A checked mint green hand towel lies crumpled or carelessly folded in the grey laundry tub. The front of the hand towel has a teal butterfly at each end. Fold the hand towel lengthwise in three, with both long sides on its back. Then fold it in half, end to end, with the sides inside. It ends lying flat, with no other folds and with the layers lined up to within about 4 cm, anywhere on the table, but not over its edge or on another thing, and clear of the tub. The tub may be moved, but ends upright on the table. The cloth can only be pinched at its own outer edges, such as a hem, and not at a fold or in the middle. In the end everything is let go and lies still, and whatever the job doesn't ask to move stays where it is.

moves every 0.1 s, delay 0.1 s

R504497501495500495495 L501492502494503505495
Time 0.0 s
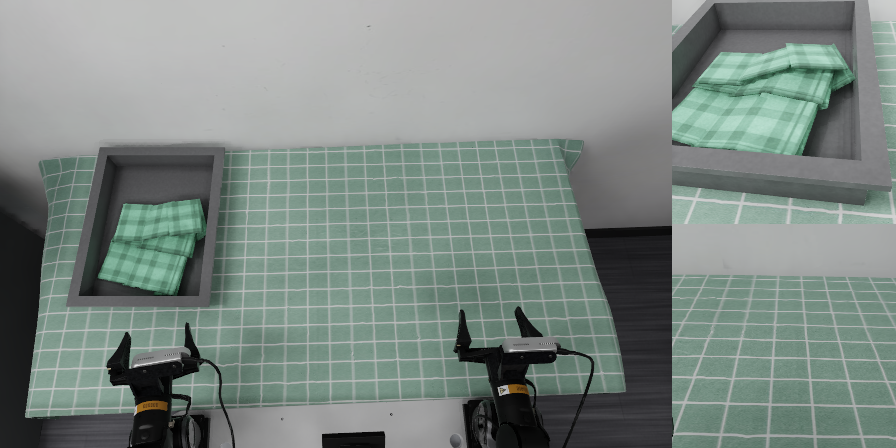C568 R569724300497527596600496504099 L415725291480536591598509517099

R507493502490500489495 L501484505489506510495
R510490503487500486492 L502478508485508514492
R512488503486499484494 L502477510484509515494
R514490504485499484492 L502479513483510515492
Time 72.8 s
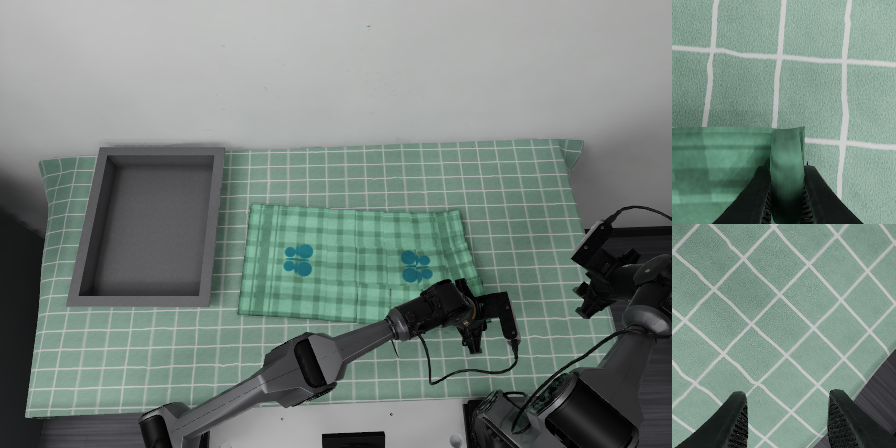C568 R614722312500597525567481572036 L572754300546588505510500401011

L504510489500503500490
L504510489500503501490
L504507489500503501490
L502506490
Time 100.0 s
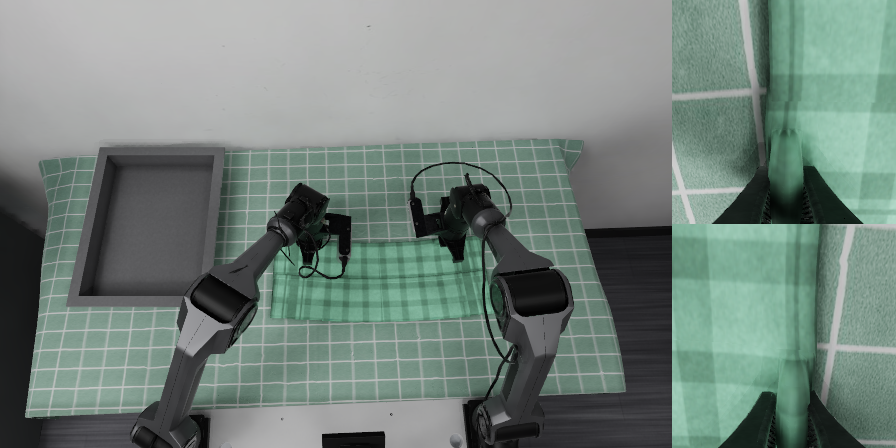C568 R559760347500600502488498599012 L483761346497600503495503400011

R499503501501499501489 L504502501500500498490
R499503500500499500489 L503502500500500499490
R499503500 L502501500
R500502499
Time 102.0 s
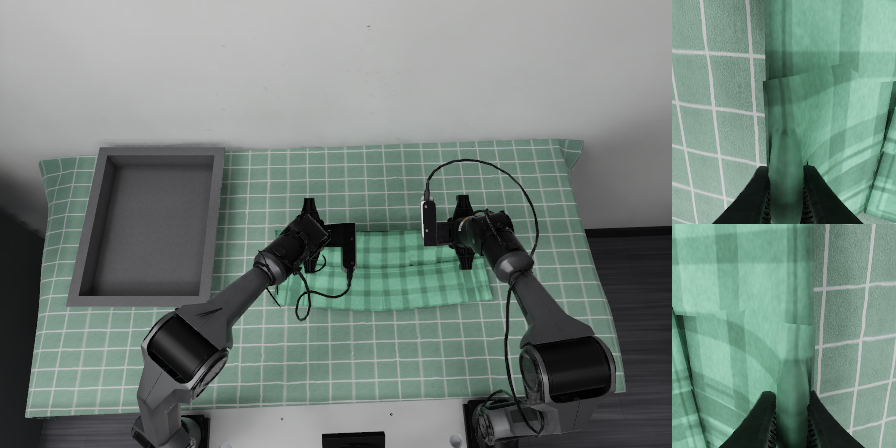C568 R559734341499592538496462592012 L485734339499592538501538408011

R502481467 L492482470
R502491466 L493493469
R502497462 L493499466
R501499464 L494500468
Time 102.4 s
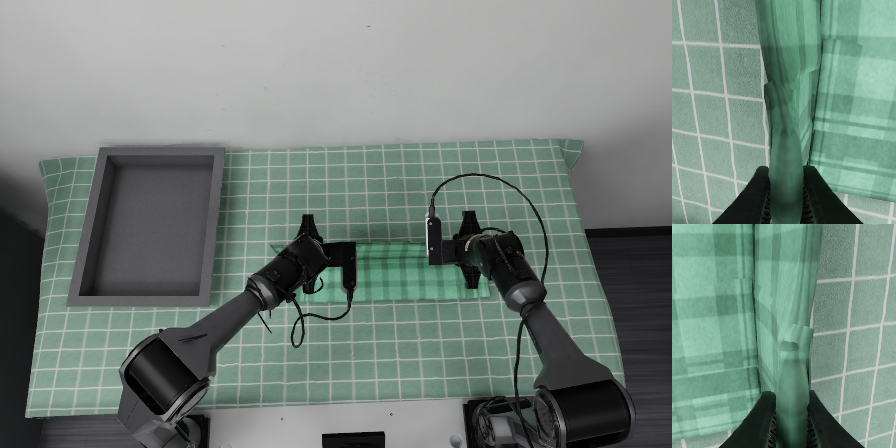C568 R560733330499593537496463593012 L484733328497593537500537407011

R501500465 L496501468
R500500464503502500490 L498501467503499499490
R501500468504502500490 L498501470503499499490
R501502468504502501490 L498504470503499498490
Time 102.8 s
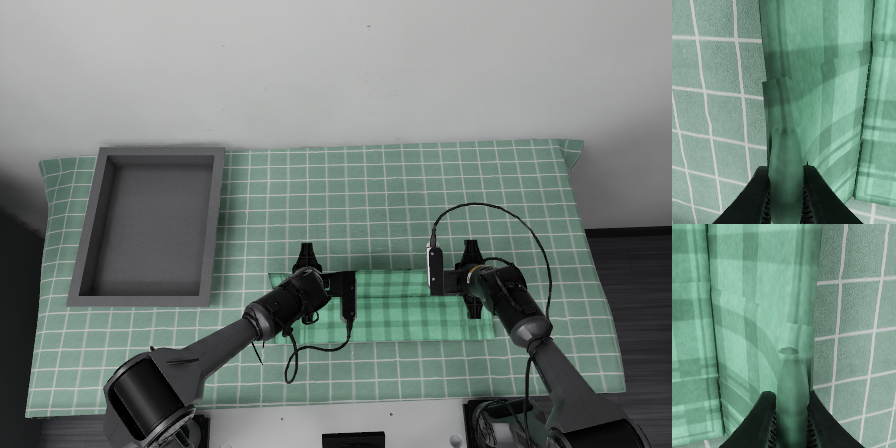C568 R560736317500593536496464593012 L484736316496593537500537407011

R501505467505501501490 L498507468504499498490
R500505471505501501490 L498506473505499498490
R500508474507502501490 L498509475507499499490
R501510477509502500490 L499510479508499499490
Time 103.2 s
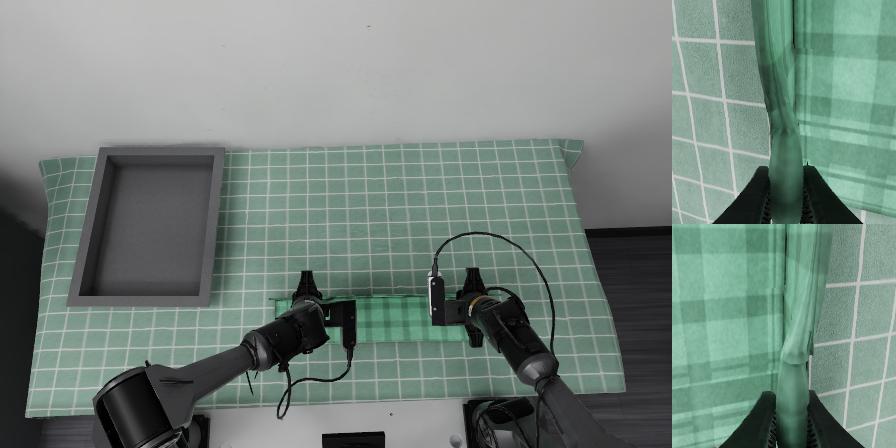C568 R561740306499592538496462592012 L484740305496592539501540408011

R501510480509502501490 L499510481509499498490
R501506487508502501490 L499506488507500498490
R500503492508502501490 L499504492507500498490
R500503494508502501490 L500503494507500498490
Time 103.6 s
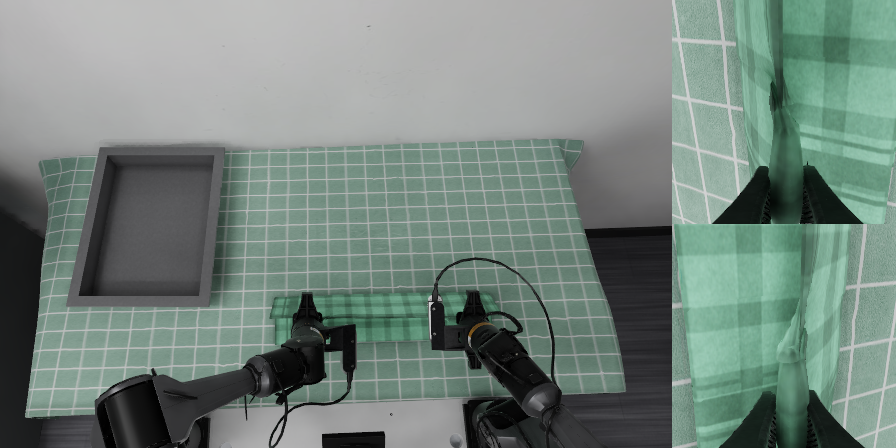C568 R561745300500590544496456590012 L484745299495589545500546411011

R501503494508502501490 L500503494507500498490
R502502494507502501490 L500503496507500499490
R502502495506502501490 L499502497506500499490
R502502496506502501490 L499503497505500499490
